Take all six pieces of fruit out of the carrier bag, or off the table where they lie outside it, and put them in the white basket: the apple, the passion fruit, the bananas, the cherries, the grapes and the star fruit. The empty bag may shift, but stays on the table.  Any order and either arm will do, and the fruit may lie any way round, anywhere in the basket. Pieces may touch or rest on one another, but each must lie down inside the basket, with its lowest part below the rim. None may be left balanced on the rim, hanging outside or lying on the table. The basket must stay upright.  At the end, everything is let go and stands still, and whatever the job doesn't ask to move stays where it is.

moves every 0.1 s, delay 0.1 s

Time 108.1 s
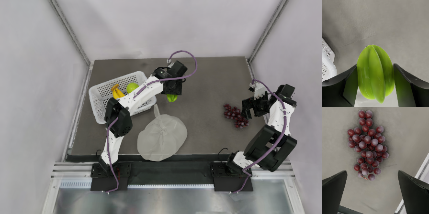C560 R609710363475579557592502539086 L508703390512584553599494487054

L465467510506497493490
L465468510506497493490
L465470509506497494490
L464473508506497494490
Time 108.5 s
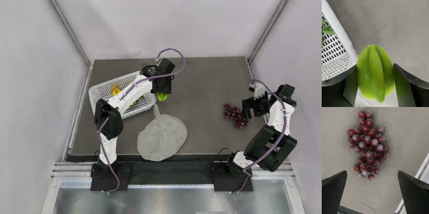C560 R609710363475579557592502539086 L494701390508585552600495492054

L464475507506497495490
L464476507506497495490
L465477508506497495490
L465479508506497495490
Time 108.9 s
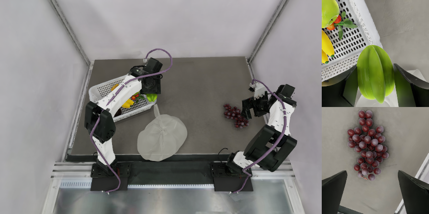C560 R609710363475579557592502539086 L480701389504587549600497498054

L465481508506497496490
L464483508506496496490
L464484510506496496490
L464486511506496496490
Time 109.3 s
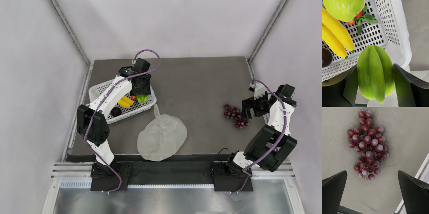C560 R609710363475579557592502539086 L466703387499589546600499504054

L464488513506495496490
L465490513506495497490
L466492515506495497490
L466494516507495497490
